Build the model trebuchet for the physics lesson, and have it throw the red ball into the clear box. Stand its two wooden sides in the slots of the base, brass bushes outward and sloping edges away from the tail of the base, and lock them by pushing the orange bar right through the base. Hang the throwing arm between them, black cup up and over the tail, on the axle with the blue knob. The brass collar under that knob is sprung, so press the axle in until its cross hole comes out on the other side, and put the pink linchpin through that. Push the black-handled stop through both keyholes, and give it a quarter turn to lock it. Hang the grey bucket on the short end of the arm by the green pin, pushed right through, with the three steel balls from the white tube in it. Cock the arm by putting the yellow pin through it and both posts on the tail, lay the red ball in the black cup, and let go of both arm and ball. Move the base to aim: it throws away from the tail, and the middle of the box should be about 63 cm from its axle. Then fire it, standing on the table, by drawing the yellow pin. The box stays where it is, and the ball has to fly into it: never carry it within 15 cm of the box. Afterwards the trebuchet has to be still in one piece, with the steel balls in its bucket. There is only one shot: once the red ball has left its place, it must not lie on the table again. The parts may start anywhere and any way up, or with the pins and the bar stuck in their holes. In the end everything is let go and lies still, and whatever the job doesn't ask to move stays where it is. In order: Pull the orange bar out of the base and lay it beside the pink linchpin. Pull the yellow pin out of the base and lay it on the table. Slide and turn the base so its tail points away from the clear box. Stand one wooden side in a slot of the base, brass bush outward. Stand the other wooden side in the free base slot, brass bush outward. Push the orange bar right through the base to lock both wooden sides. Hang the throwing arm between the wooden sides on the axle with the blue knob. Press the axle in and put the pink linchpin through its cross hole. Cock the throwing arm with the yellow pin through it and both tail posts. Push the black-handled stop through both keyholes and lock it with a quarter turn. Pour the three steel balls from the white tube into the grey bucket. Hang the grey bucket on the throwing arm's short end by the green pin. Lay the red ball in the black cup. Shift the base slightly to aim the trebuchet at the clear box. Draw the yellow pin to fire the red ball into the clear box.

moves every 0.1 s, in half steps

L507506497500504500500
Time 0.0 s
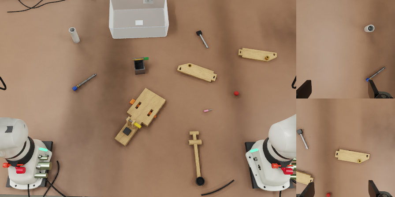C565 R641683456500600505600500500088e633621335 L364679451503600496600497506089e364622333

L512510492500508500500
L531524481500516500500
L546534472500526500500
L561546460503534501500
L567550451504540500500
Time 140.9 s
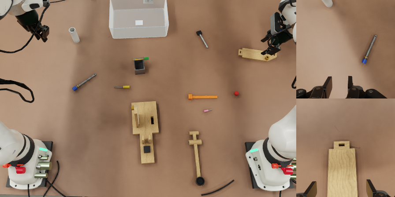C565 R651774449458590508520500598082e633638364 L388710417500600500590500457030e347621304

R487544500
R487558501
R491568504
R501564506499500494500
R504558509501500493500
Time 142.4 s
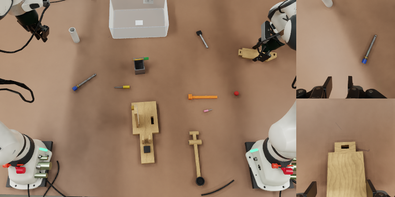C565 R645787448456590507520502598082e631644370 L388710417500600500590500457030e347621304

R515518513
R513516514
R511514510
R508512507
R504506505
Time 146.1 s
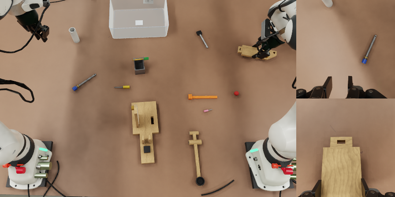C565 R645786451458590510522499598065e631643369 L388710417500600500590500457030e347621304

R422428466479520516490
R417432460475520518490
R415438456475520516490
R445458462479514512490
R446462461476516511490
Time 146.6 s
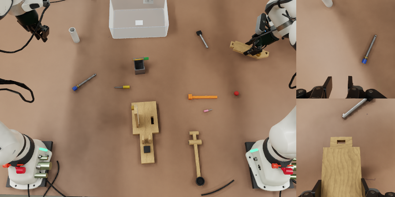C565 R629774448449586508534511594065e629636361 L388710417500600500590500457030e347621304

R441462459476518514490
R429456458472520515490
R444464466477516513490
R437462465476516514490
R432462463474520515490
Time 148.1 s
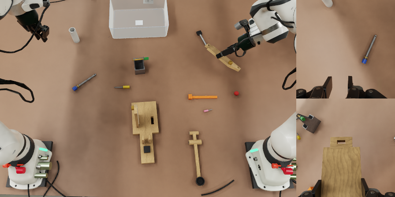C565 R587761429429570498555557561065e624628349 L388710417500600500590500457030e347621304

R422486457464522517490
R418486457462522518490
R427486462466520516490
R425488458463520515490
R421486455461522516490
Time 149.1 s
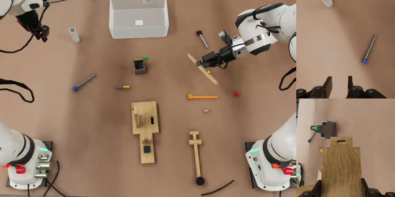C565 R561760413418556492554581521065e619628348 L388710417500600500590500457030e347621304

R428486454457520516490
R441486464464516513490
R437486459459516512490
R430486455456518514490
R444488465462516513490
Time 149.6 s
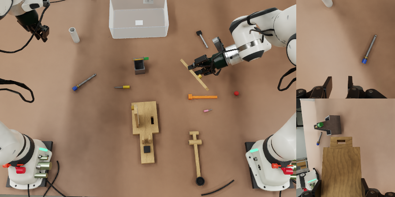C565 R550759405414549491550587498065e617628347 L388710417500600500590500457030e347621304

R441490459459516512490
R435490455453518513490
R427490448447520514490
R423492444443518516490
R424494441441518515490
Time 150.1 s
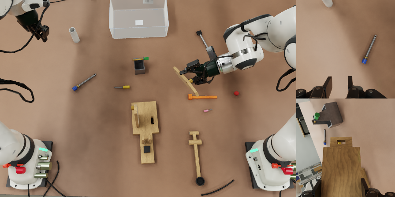C565 R538758395410541489543586471065e615628346 L388710417500600500590500457030e347621304

R427496444441518515490
R430496445441518515490
R432496446441518515490
R435496447438518514490
R438496448438518514490
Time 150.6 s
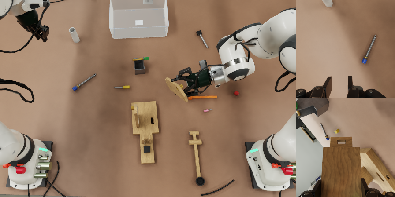C565 R527758383406532488533573440065e611629347 L388710417500600500590500457030e347621304

R440494448438516514490
R442494448438516514490e482520524
R447494448438514514490e483522526
R448494450438514514490
R455494455436516515490
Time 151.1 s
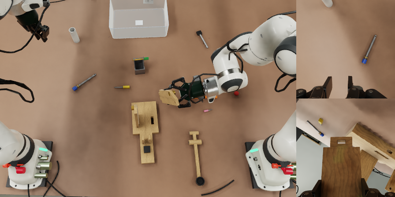C565 R518759370404524487524551417065e607631348 L388710417500600500590500457030e347621304

R458492458435516513490
R460492457435516513490
R463488458436514515490
R464486457436514515490
R467484463440512513490
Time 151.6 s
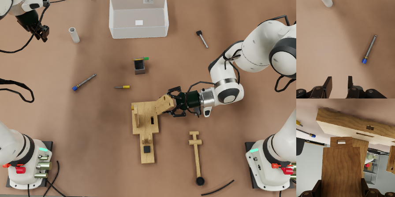C565 R512759360402517489515520403065e604633349 L388710417500600500590500457030e347621304

R473484475452510511490
R476488482457510511490
R479490488461510512490
R481492489463508511490
R483492497470506512490
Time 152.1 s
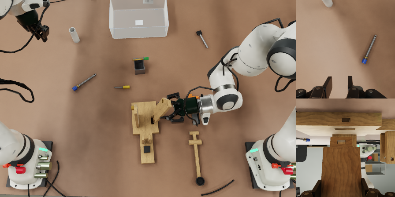C565 R510759354402514490511502401065e603634350 L388710417500600500590500457030e347621304

R485496501475506512490
R484498503476506511490
R483500501476506511490
R484502503478506510490
R484504508481504511490
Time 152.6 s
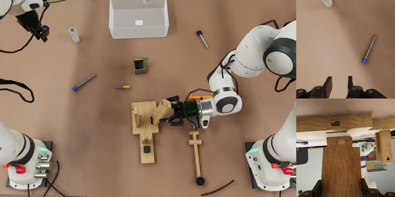C565 R510761351401513490509495401065e601636352 L388710417500600500590500457030e347621304

R484500512485504509490
R483496517487504510490
R482492517487504510490
R483490519489504510490
R483490519489504510490
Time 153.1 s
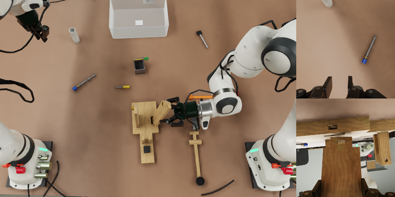C565 R510762351401512490509493401065e601638353 L388710417500600500590500457030e347621304

R483490517489504510490
R485492516491502509490
R491498509492502506490
R495500504
hold
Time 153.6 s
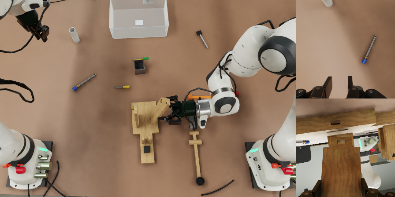C565 R508761354401508492507488401065e600640356 L388710417500600500590500457030e347621304

hold
R500496496
R501496497
R501496497
R501496497
R503496496
R503496496
R503496496
R503502496
R505508496
R505514496
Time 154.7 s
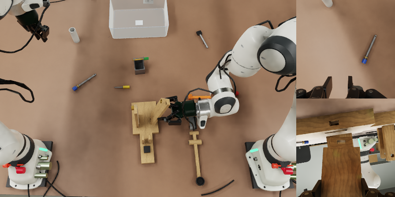C565 R508761353401507491508488401065e600640356 L388710417500600500590500457030e347621304

R504518498
R504522498
R504526498
R504526500
R504524503
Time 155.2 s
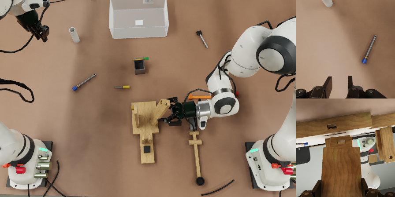C565 R508762352401508491508487401065e600641357 L388710417500600500590500457030e347621304

R506522508504502500490
R507518510504504500490
R510516513504506500490
R512514516504506500490
R508514516503506492490
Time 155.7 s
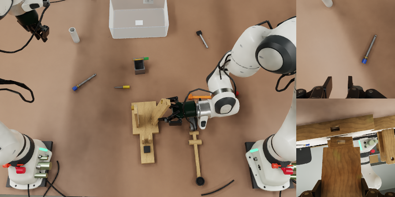C565 R509763354401508492507487401065e600641357 L388710417500600500590500457030e347621304

R503512516504506485490
R495510513504504476490
R488506512504502471490
R489502510503502474490
R488504508503504474490
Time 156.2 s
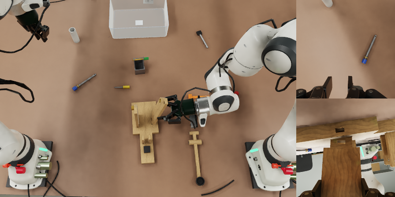C565 R507764355402518492506488401065e601637353 L388710417500600500590500457030e347621304

R489504505506504475490
R494504505504504480490
R496506506504504485490
R499506507502506490490
R501508506501506493490
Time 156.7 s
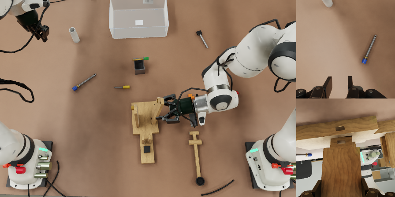C565 R506763355403524491506489401065e602633348 L388710417500600500590500457030e347621304

R502508508501506493490
R502508508501506493490
R502508508502506495490
R503506507502504495490
R503506507
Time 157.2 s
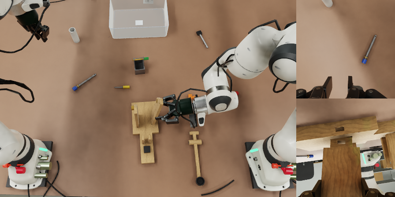C565 R506764355404526493504489401065e601633346 L388710417500600500590500457030e347621304

R504506509
R506506508
R506506508
R506506508
R502506508500500491490
R497506508501500484490
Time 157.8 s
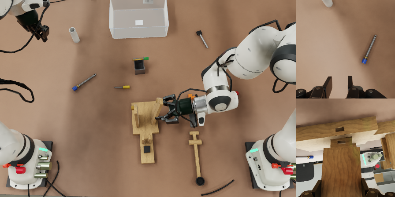C565 R506764355404528493504489401065e601632345 L388710417500600500590500457030e347621304

R492506506503496479490
R487506506504492476490
R484506503506488480490
R483506501508486483490
R483508501507490488490
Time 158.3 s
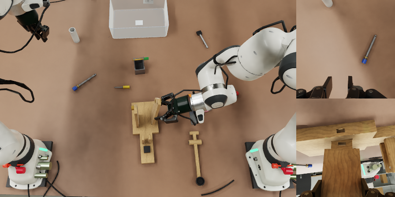C565 R505764354409540491506490401065e603628339 L388710417500600500590500457030e347621304

R485508501506494490490
R484508499509502491490
R484508499510508493490
R483508497511508495490
R485510496513504499490
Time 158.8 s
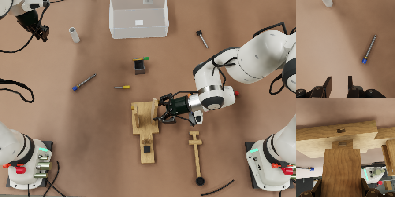C565 R504765354411545495502493400066e602627336 L388710417500600500590500457030e347621304

R488512493513496500490
R489514492512490501490
R490516489512486501490
R491516486512486501490
R491518486511490504490
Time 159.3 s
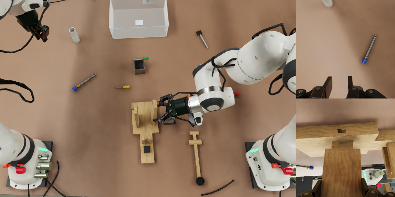C565 R504765353411545495504498400066e602627335 L388710417500600500590500457030e347621304

R493518486511492506490
R492520488509496505490
R493522490504498505490
R494522492504498505490
R492518493503496505490
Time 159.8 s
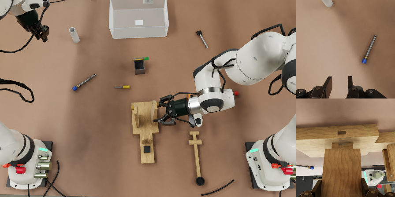C565 R504765353411545497503499400066e601627336 L388710417500600500590500457030e347621304

R492516493503496505490
R492516493503496505490
R492516493503496505490
R492516493502496504490
R493514494
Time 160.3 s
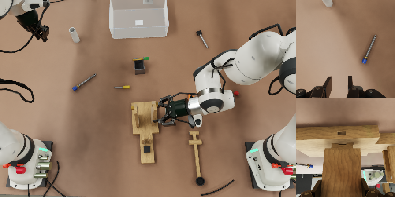C565 R503766352410544497504501400066e601628337 L388710417500600500590500457030e347621304

R496512495
R496510495
R496508497
R496508497
R496508497
R496506497
R496506497
R496506497
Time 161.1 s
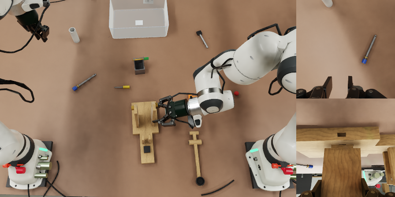C565 R503767352410544497504501400066e600629338 L388710417500600500590500457030e347621304

R498504496
R498504496
R498502496
R498502496
R498502496
R498500496
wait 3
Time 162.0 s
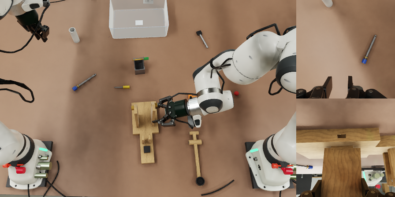C565 R503768352410544496505501400066e600629338 L388710417500600500590500457030e347621304

hold
hold
hold
R503502496500498504490
R506504499501498506490
R504506503497498504490
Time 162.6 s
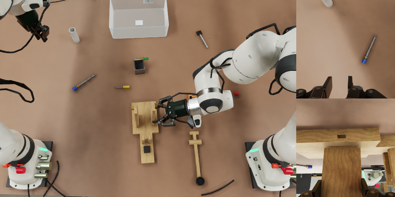C565 R503768352410543496505501400066e600630339 L388710417500600500590500457030e347621304

R500506504492500497490
R497508504496500491490
R495510503498500486490
R496512497505502487490
R500514496510502489490
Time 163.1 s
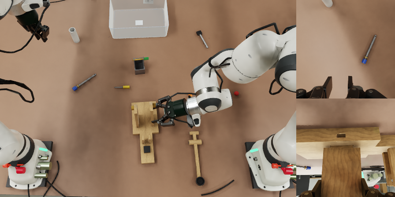C565 R502768352411544494506500400066e600630339 L388710417500600500590500457030e347621304

R506514493512502497490
R510512493512502503490
R512512497505502506490
R513510500500502509490
R508508503496502502490
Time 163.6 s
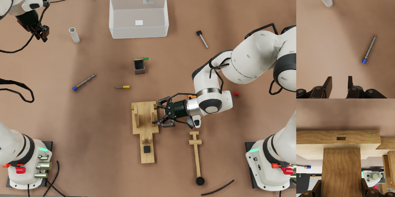C565 R502769352410543495506502400065e599630340 L388710417500600500590500457030e347621304

R504502503498502496490
R504502503499502494490
R504502503499502494490
R504502503499502494490
R505502502499502494490
R505502502499502494490
R505502502499502494490
R505502502499502494490
R505502502499502494490
R505502502499502494490
R505502502499502494490
R505502502499502494490
R505502502499502494490
R505502502499502494490
R505502502499502494516
R505502502499502494516
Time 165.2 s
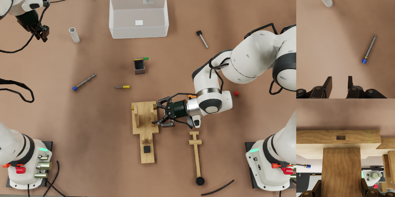C565 R502769352410543495507502400068e599631340 L388710417500600500590500457030e347621304

R505502502499502494516
R501496502498502496511
R497490499
R496490497
R498490496
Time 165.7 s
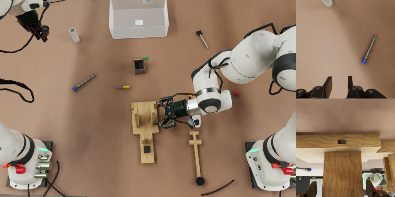C565 R503770352411545495506501400081e599631340 L388710417500600500590500457030e347621304

R499490498
R500490500
R501490502
R504492503
R504496500
